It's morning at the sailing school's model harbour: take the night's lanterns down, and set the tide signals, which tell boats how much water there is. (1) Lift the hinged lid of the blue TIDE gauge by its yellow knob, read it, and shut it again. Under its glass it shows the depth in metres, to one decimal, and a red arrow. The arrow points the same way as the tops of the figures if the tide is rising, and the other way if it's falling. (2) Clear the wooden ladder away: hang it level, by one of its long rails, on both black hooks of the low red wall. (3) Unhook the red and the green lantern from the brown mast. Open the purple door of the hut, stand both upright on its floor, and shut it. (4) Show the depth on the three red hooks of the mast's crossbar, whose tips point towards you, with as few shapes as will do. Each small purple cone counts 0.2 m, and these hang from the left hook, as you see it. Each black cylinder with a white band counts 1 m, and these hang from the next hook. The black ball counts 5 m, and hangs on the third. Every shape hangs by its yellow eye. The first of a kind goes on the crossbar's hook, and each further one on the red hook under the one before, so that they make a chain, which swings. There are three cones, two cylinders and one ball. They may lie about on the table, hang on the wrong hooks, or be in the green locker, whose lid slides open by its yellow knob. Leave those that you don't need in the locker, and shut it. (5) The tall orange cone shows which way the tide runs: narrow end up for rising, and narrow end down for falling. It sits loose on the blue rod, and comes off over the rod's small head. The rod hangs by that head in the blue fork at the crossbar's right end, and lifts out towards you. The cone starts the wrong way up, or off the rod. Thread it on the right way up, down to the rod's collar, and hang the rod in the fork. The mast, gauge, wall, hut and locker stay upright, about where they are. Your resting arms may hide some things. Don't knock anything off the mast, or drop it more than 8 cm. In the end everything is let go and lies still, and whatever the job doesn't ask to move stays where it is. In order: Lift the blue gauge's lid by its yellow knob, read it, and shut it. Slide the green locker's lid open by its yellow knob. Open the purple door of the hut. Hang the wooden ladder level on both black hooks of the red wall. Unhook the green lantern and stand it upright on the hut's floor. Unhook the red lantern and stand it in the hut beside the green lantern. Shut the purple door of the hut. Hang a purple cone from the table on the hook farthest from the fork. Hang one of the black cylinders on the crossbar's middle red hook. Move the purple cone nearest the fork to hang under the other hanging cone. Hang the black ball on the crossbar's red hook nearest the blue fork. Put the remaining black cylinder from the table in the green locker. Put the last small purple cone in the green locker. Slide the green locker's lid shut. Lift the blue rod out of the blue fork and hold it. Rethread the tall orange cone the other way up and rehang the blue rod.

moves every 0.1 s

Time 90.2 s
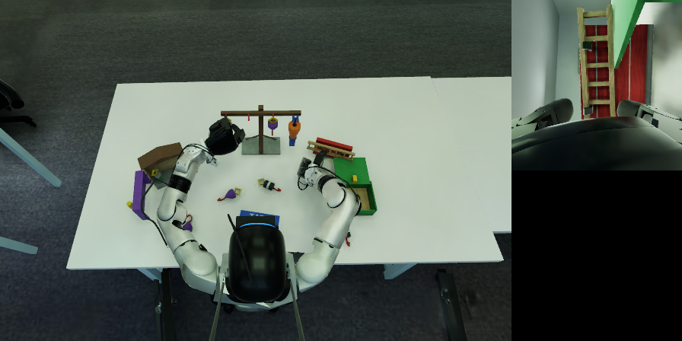C562 R555731382555499583500600501044e553681318 L473697391500543590600500500027e438695317

L499500500500500501490
L500501500500500500493
L500501500500500500493
L500500500500500500493
L500497500
L500494499
L499495499
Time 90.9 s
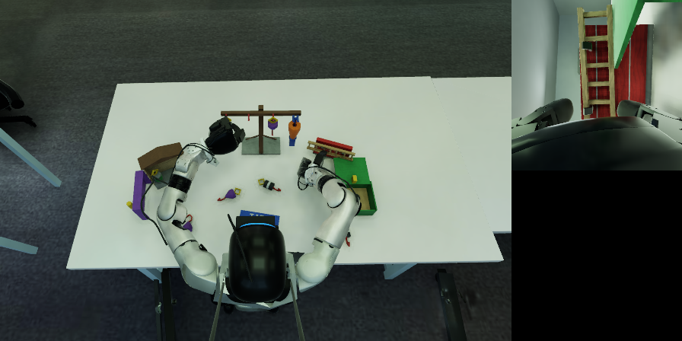C562 R555731382555499583500600501044e553680318 L473696391499543590600501500027e439694317

L499497499
L501497499
L502497499
L501497499
L501497499
L501497500
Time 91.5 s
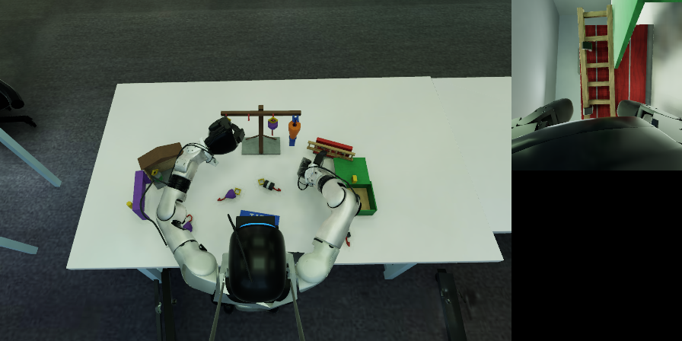C562 R555731382555499583500600501044e553680318 L473696390500543590600501500027e438694317

L501498500
hold
hold
hold
L500499498
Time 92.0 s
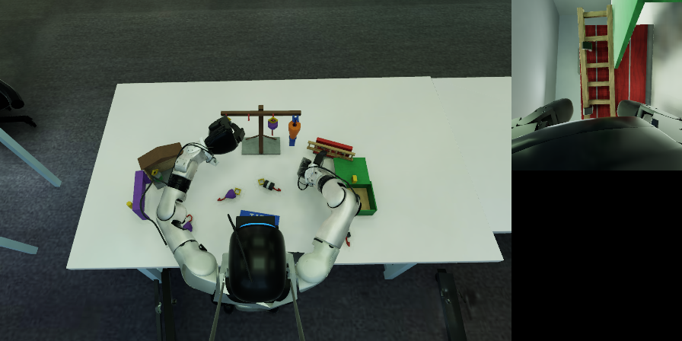C562 R555731382555499583500600501044e553680318 L473695390500543590600500500027e438694317

L500498496
L501497493
L500497493
L501498488
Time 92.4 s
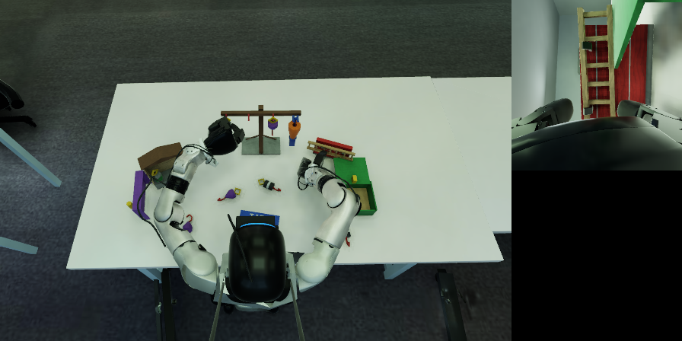C562 R555731382555499583500600501044e553680318 L473694388500543590600500500027e436694315

L500500484
L493505482499498499490
L485509484499496498490
L477515485499493497490
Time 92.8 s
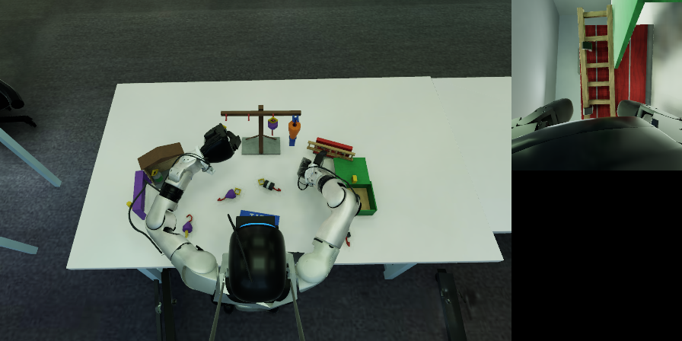C562 R555731382555499583500600501044e553680318 L469697383496545589600500505027e431696310

L474517485500491497490
L477516487500491498490
L478516487502490499490
L476519487502489499490
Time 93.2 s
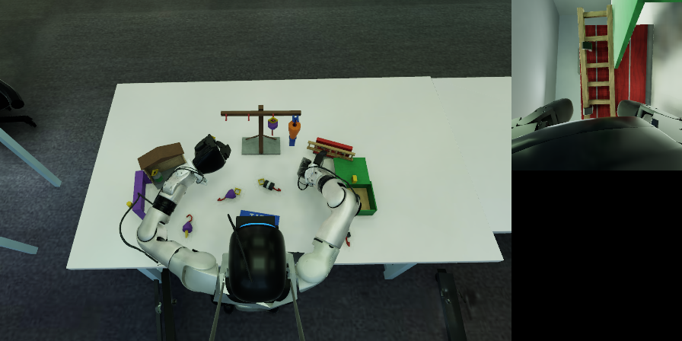C562 R555731382555499583500600501044e553680318 L459705378486547587599498517027e425699303

L474522485502487500490
L483511491503491501490
L484511489504491501490
L479516487504489502490
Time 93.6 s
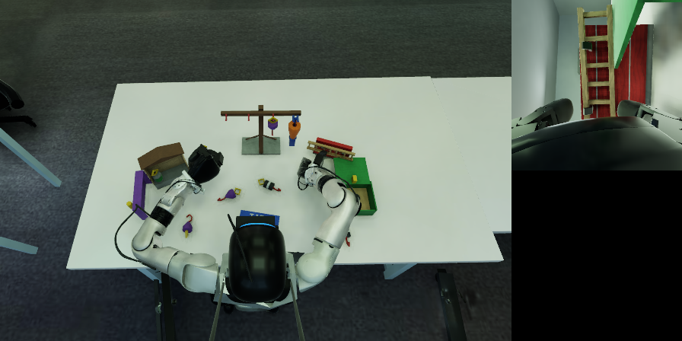C562 R555731382555499583500600501044e553680318 L452713373475547585596498530027e422702296

L474523483503486502490
L483512489504491502490
L483511488504492502490
L478515485503491502490
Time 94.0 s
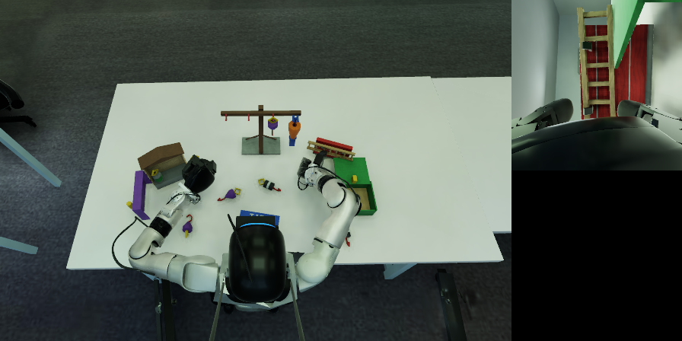C562 R555731382555499583500600501044e553680318 L445720368463545581591499542027e420705291

L473521481503489502490
L482511487503493502490
L482509490503494502490
L481511491502495501490
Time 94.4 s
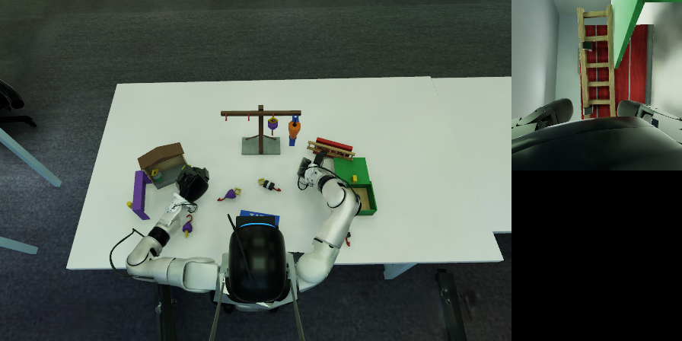C562 R555731382555499583500600501044e553680318 L438725363455544578586499550027e419706286

L479515490501494501490
L482512492501495501490
L487508493500497501490
L489508495
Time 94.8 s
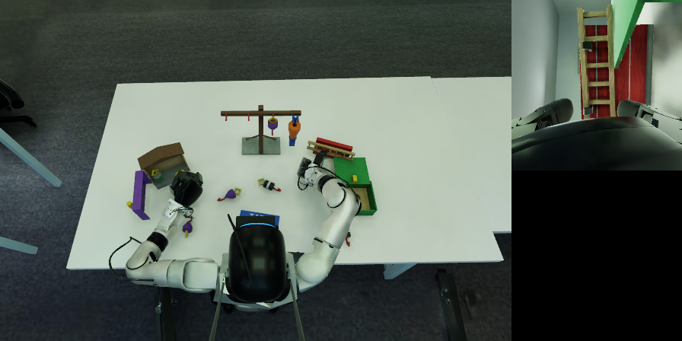C562 R555731382555499583500600501044e553680318 L432729361451543576584498555027e419707283

L490507496
L489507497499498501490
L490507497
L491508497
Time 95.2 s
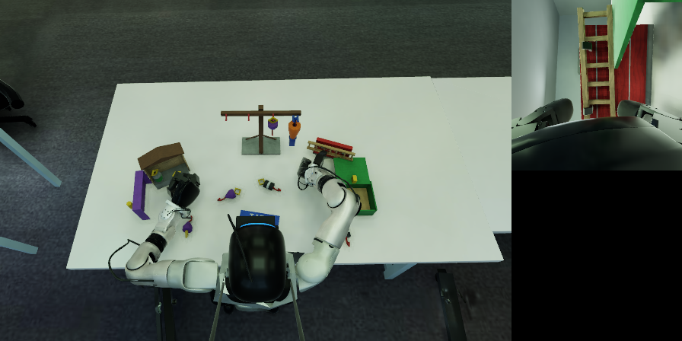C562 R555731382555499583500600501044e553680318 L429730361450543575583499556027e419707283

L491508497499498500490
L492508497e499497501
L494506497e499496501
L496506497
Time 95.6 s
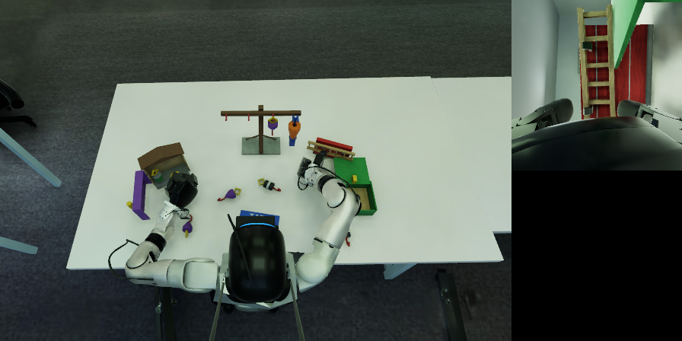C562 R555731382555499583500600501044e553680318 L428731361449543575582498557027e419707283

L498506496
L498504497
L498503497
L498503497
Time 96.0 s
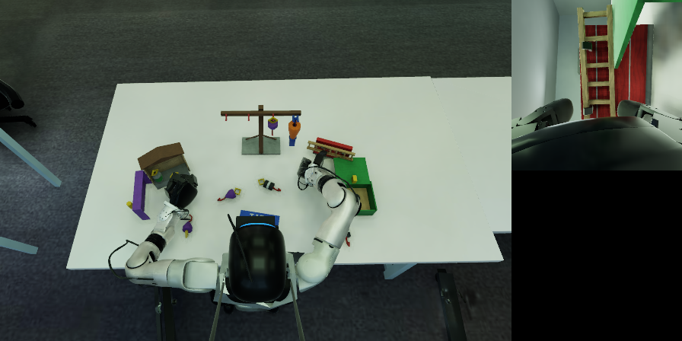C562 R555731382555499583500600501044e553680318 L427732360449544574582498557027e419707283

L499503498
L499502498
L500501499
hold
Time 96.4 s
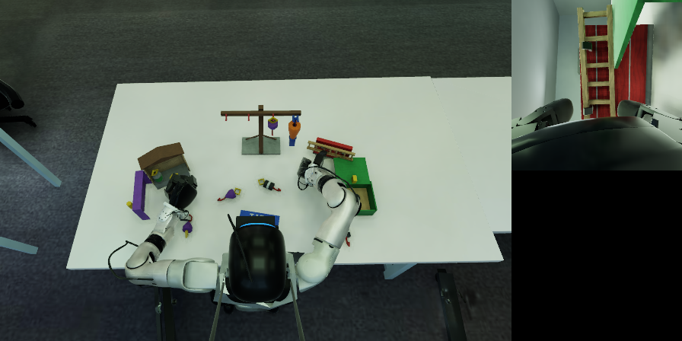C562 R555731382555499583500600501044e553680318 L427732360449544574582499557027e419707283

hold
hold
L497500507
L494501514499500499490
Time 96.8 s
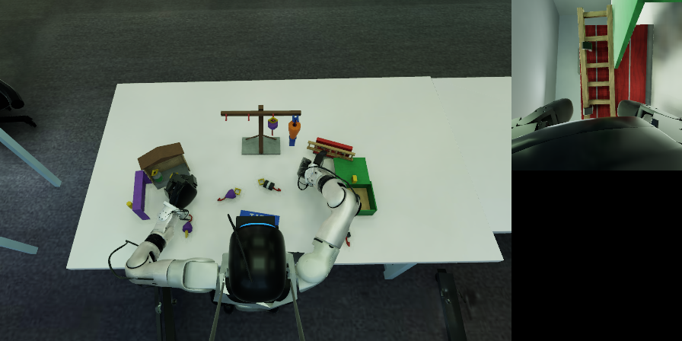C562 R555731382555499583500600501044e553680318 L427732361449543574582499557027e419707284

L491503518
L489506518497499499490
L489505517
L490505515
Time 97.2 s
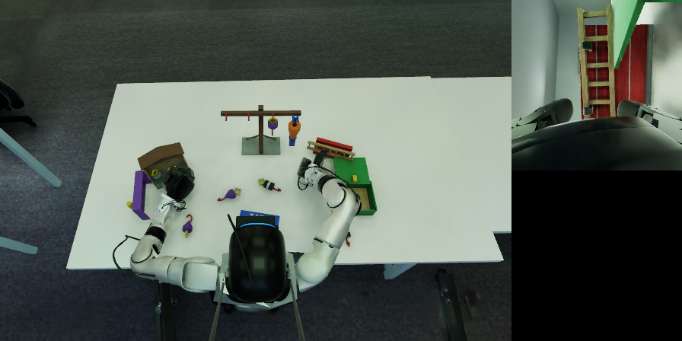C562 R555731382555499583500600501044e553680318 L424732368449544574582500557027e421709288

L493504510
L495504509
L496503508
L496502509
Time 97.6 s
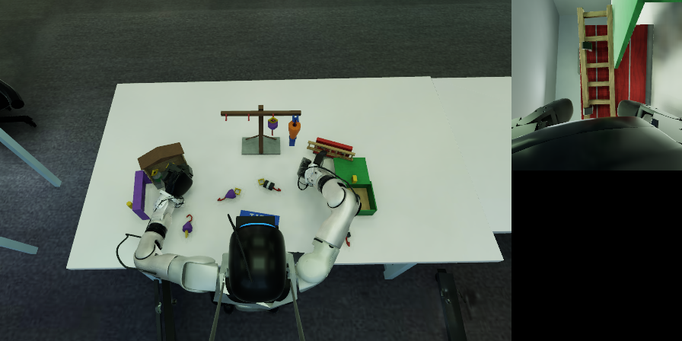C562 R555731382555499583500600501044e553680318 L422733371449545573582500557027e422710291

L496502508
L497504505
L499507502
L500506501
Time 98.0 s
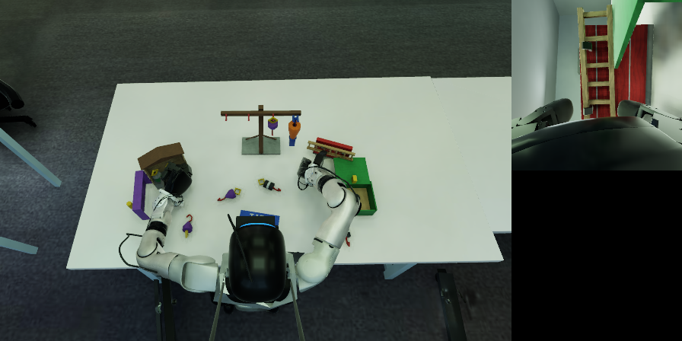C562 R555731382555499583500600501044e553680318 L421735372449545573582501557027e423711293

L500503501
hold
hold
hold
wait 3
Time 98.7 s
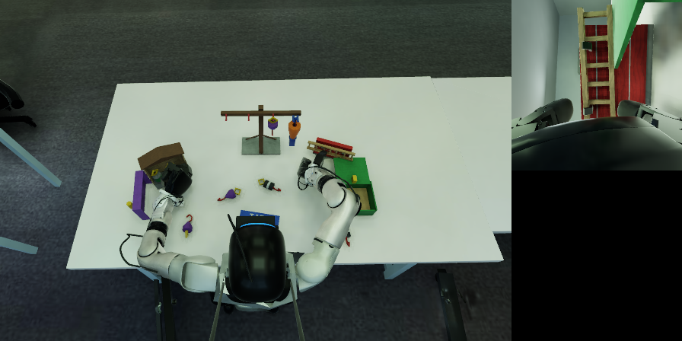C562 R555731382555499583500600501044e553680318 L421736372449545573582500557027e424711293

L501500501500500499517
L501500501500500499517
L500500500500500499512
L500500500500500500509
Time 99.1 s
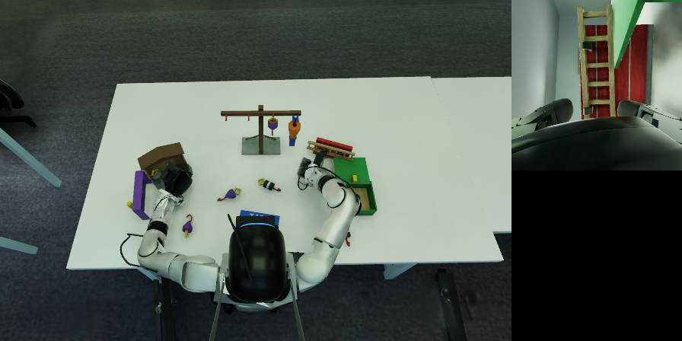C562 R555731382555499583500600501044e553680318 L421736372449546573582499557032e424711293

L500500500500500500507
L500500500500500500506
L500500500500500500505
L500500500500500500505
L501499498500500500505
L502498496500500500505
L506495491500500500505
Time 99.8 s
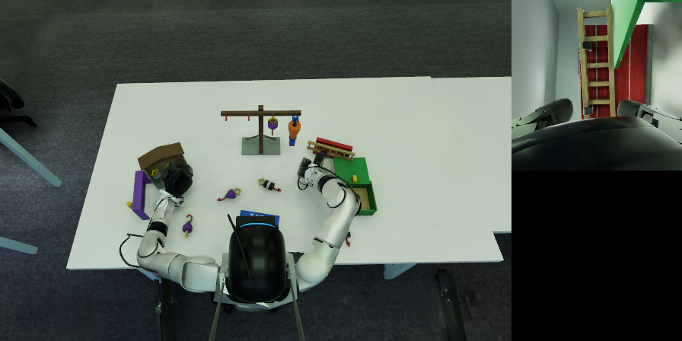C562 R555731382555499583500600501044e553680318 L421736371449546573582500557034e423711292

L508491489501500500505
L511488486501500500505
L513487484501500500505
L511487486503499495495
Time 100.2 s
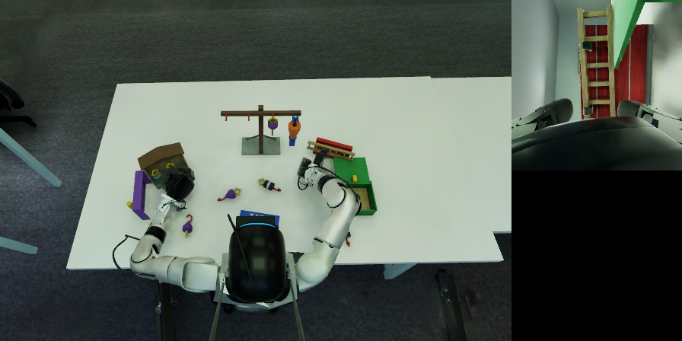C562 R555731382555499583500600501044e553680318 L424733366449547572581500558034e421708288

L508487490506499489495
L503486491507497483500
L500484491507496480500
L500482491507496478500
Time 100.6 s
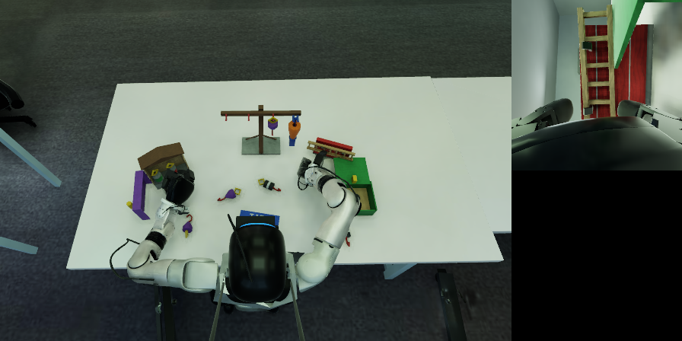C562 R555731382555499583500600501044e553680318 L426730363454551573578484560034e420708284

L500481491506496477500
L499479492505495477500
L498479492503495477500
L497479493502495477500
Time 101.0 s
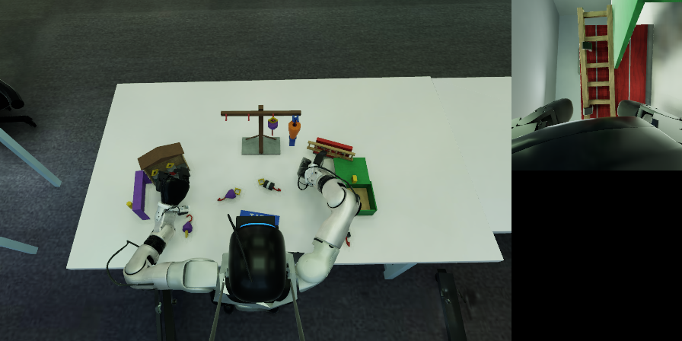C562 R555731382555499583500600501044e553680318 L425724359466559573565458564033e419706280

L495480493501496477500
L494480493500496477500
L494480494498496477500
L493480494498496477500
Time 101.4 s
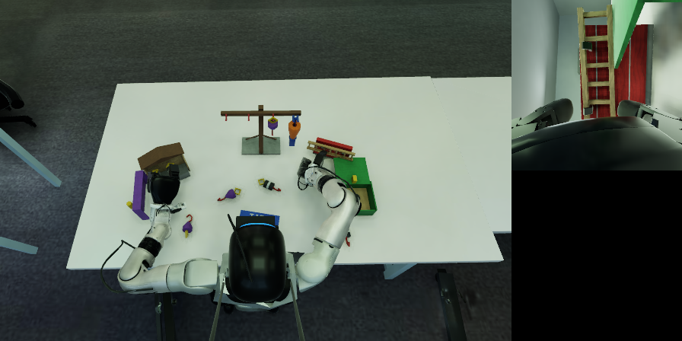C562 R555731382555499583500600501044e553680318 L423719357477567571549445567033e417703277

L492482494497495477500
L490483493496495478500
L489481494497495478500
L487482493497495478500
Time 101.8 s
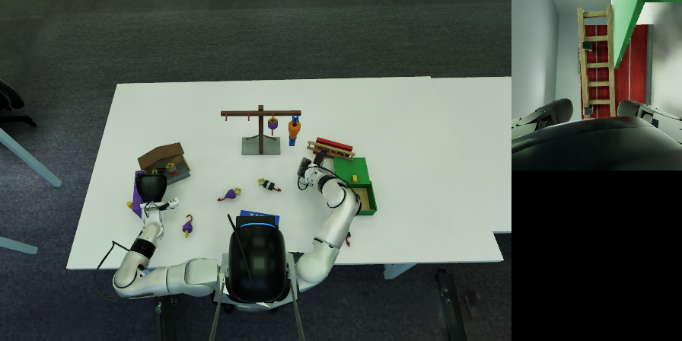C562 R555731382555499583500600501044e553680318 L419714354492575566528438573033e417699273

L486482493497495478500
L484484492496495479500
L481485491497494479500
L480488489497494478500
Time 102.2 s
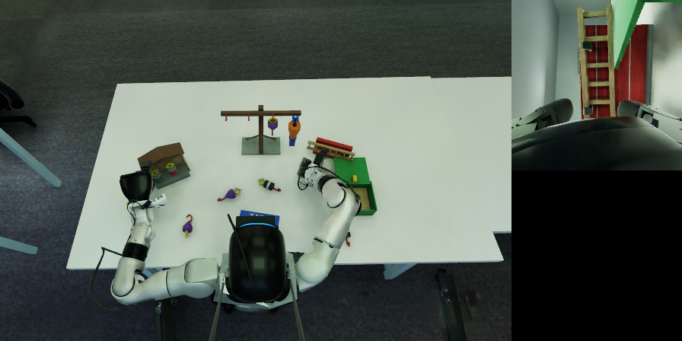C562 R555731382555499583500600501044e553680318 L414709351511578562502437578033e417698269

L478489488497493478500
L478491487498493479500
L477493486498493479500
L476497485499494479500
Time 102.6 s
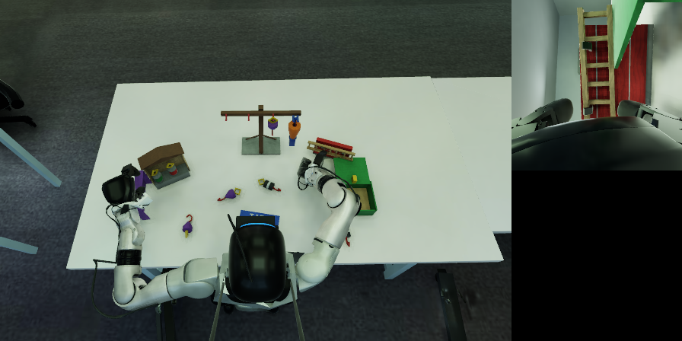C562 R555731382555499583500600501044e553680318 L406707346526574562479442579033e418701267

L476498484499494479500
L475502483500494478500
L476503482500494478500
L476505482501495478500
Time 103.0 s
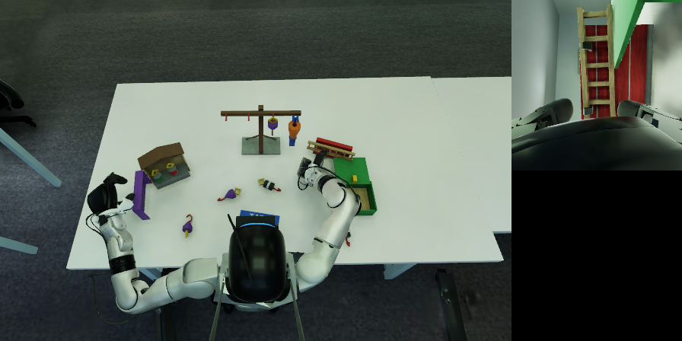C562 R555731382555499583500600501044e553680318 L398708341540565565458450576033e419704265

L478506482501495478500
L479510482502495478500
L481511482502496478500
L483513483503497478500
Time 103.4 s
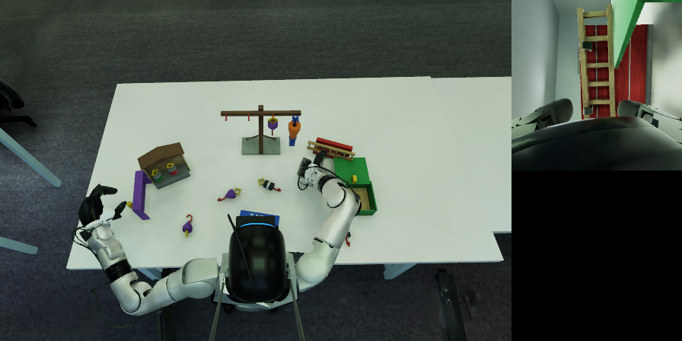C562 R555731382555499583500600501044e553680318 L391711335553549569441462571033e420707264

L484514484503497478500
L487516486503498478500
L489518487502498478500
L493521489502498478500
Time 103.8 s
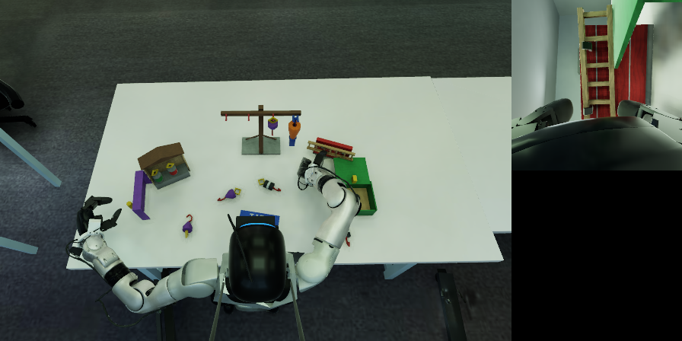C562 R555731382555499583500600501044e553680318 L386717330561529574430477567033e421711265

L496523491501499479500
L499517494500500486500
L501514497499500489500
L503514498499500490500
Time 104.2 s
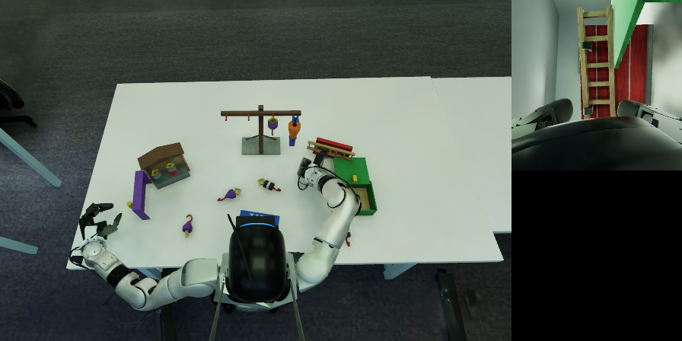C562 R555731382555499583500600501044e553680318 L386722329564516575426488566033e421713267

L503514499499500490500
L503513499498500491500
L502508499498501495500
L503508500498501496500
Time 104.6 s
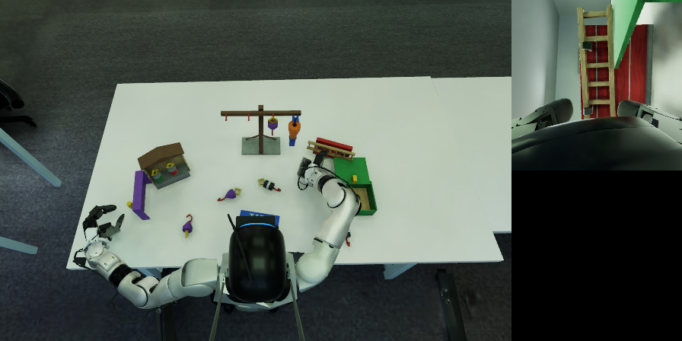C562 R555731382555499583500600501044e553680318 L386725329565509576424496565033e422715268

L504508500498501495500
L505509501498501494500
L505509501498500495500
L504506500498500497500
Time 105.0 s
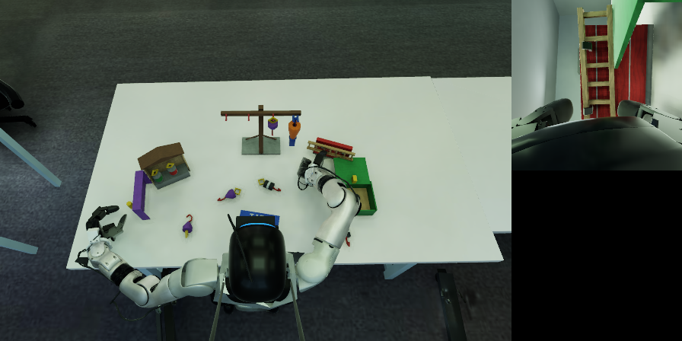C562 R555731382555499583500600501044e553680318 L387728330565505576424501565033e422715269

L503503499
L502501499
hold
hold
hold
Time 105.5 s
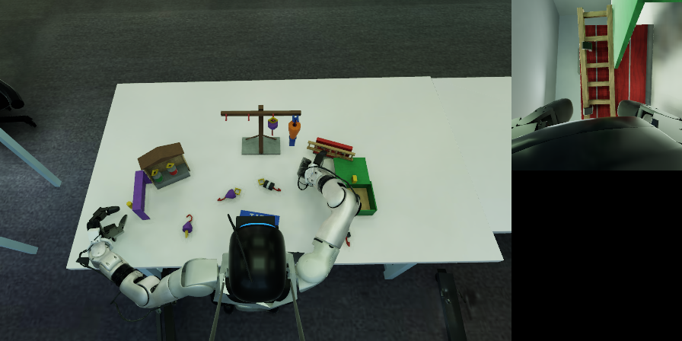C562 R555731382555499583500600501044e553680318 L387728329565505576424502565033e422716268

hold
hold
hold
hold
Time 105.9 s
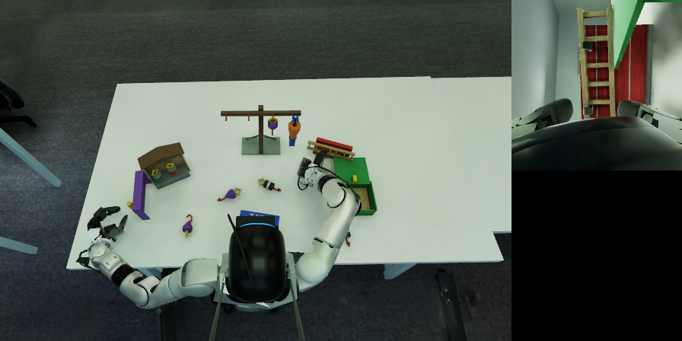C562 R555731382555499583500600501044e553680318 L388728329565506576424502565033e422716268

hold
L506500507
L511500514
L514500517
L513503515
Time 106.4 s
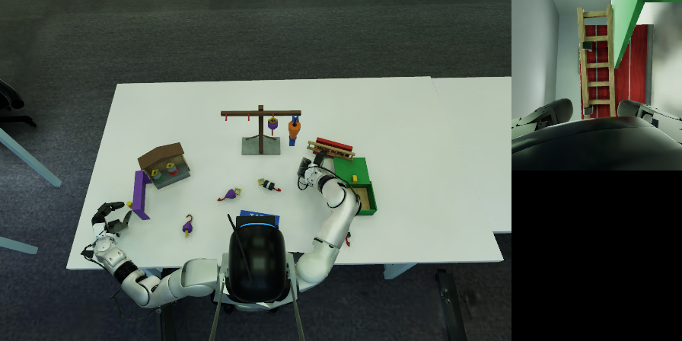C562 R555731382555499583500600501044e553680318 L390728333565507575424501566033e423716269

L510502511
L507502508
L504502505500499499475
L502502502500499499475
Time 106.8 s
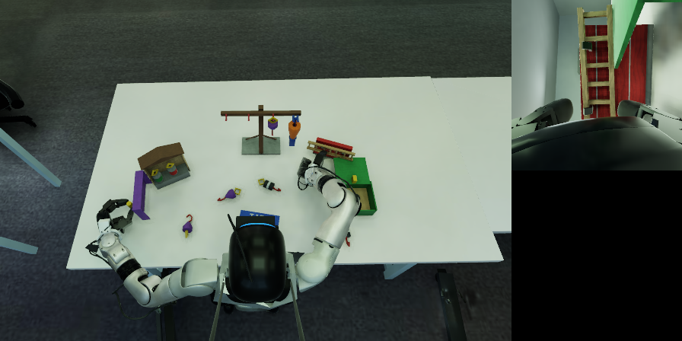C562 R555731382555499583500600501044e553680318 L393728336565507575424502565021e423717269

L501501501500500499484
L500501501500500499495
L500501500500500499495
L500501500500500499495
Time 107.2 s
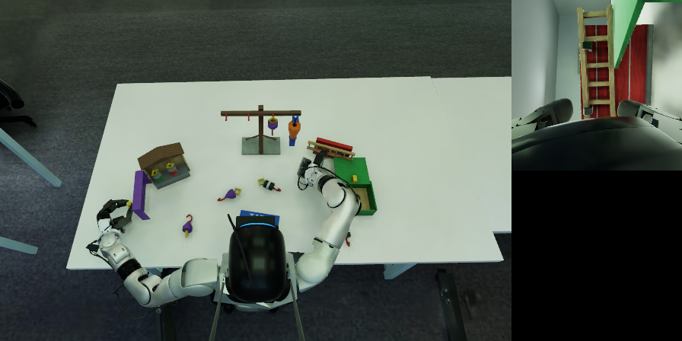C562 R555731382555499583500600501044e553680318 L393728336565507576424502565016e424718269

L503501499
L505501497500499500490
L511501496500498500490
L514501496500497500490
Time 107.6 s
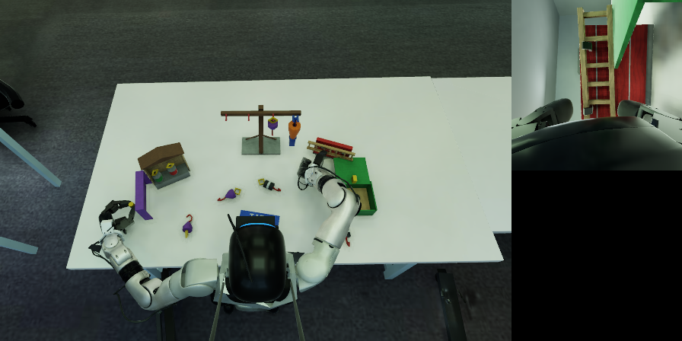C562 R555731382555499583500600501044e553680318 L396729335564507576424501565016e425719267

L517500497500497500490
L519500497500497499490
L521500498500497500490
L522500499500496500490
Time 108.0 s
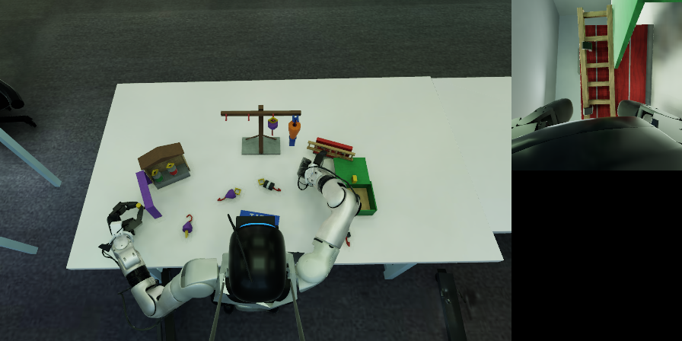C562 R555731382555499583500600501044e553680318 L402729335562506578421501562016e428721262

L521500501500496500490
L521500502499496500490
L521500503499497500490
L522500504499497500490
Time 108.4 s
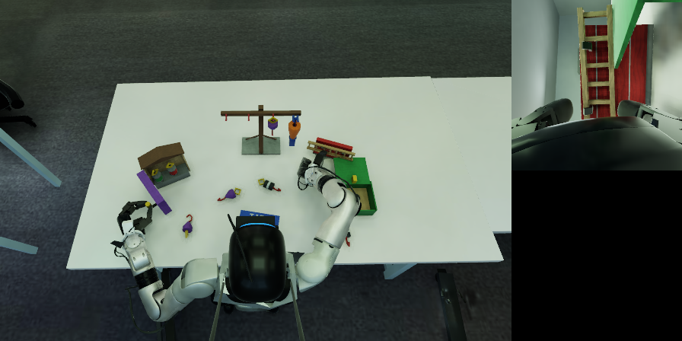C562 R555731382555499583500600501044e553680318 L410728336558506581419502558016e431724261

L521501505500497500490
L521501507500497500490
L520500509500497500490
L519500510499496500490
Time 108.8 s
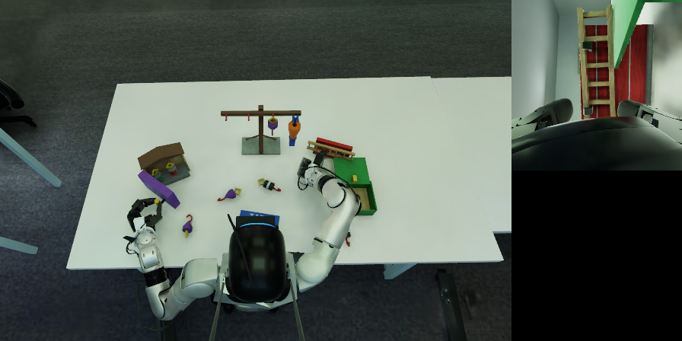C562 R555731382555499583500600501044e553680318 L417728339555506583417502555016e433727262

L518501511499496501490
L518501511500497501490
L517501512500497501490
L516501513500497501490
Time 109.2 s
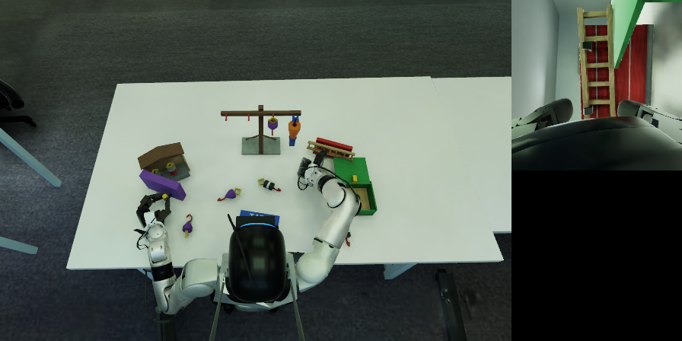C562 R555731382555499583500600501044e553680318 L422728343552506585415502552016e435730265

L516501515499497501490
L515501516499497501490
L514502517499497501490
L512502517500496501490
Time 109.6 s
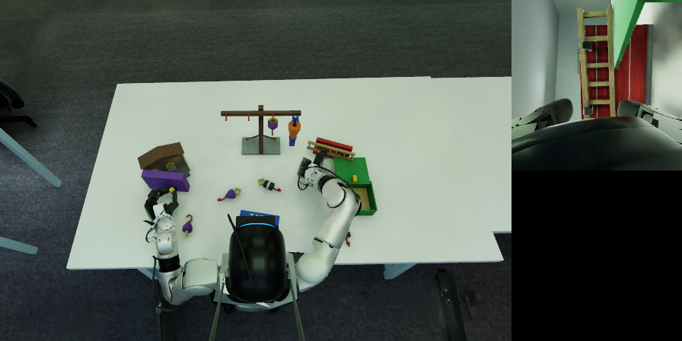C562 R555731382555499583500600501044e553680318 L427728349549507587413502549016e437732273

L511502518500496501490
L509502519500496501490
L507502519499497501490
L506502518499497501490
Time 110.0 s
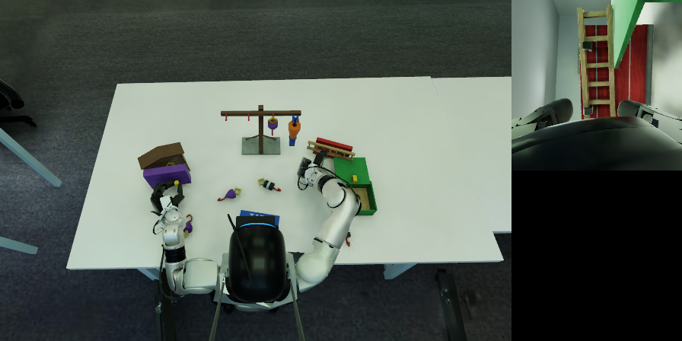C562 R555731382555499583500600501044e553680318 L430728355546506589411502546016e439733279

L504502514
L503502511
L502502510500498501490
L502502510
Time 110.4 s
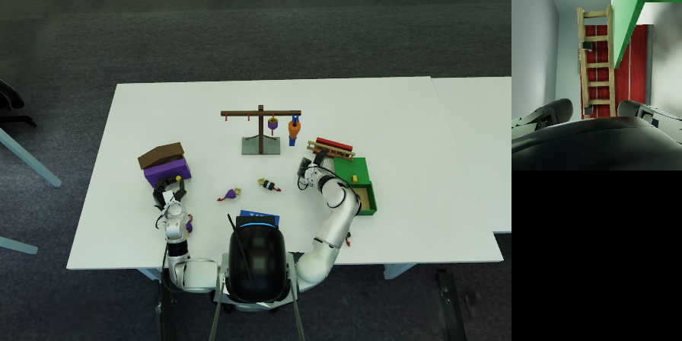C562 R555731382555499583500600501044e553680318 L431729359544507589410502544016e440733283

L502502509
L501502508499498501490
L501502509
L501502507
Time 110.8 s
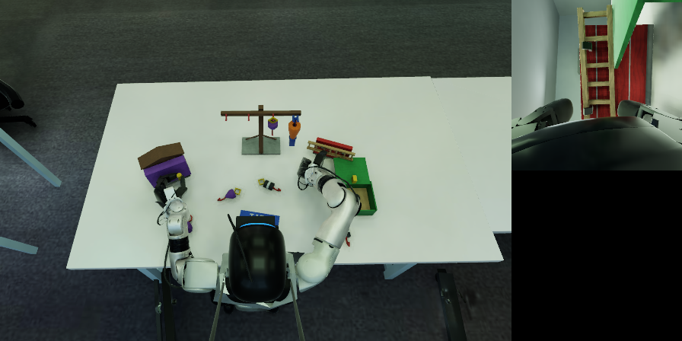C562 R555731382555499583500600501044e553680318 L431729362543507590410502543016e441733286

L501502504
L502501502
L502501502
L502502502
L502502501
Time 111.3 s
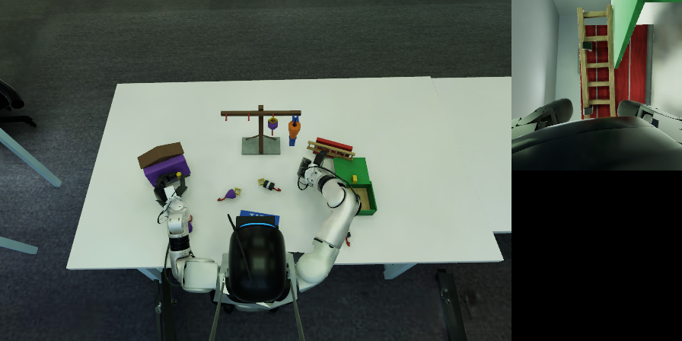C562 R555731382555499583500600501044e553680318 L431729363542507591409502542016e441733287

L502501501
L502501500
L502501500
L502501500
L502501500
hold
L501501500500499500522
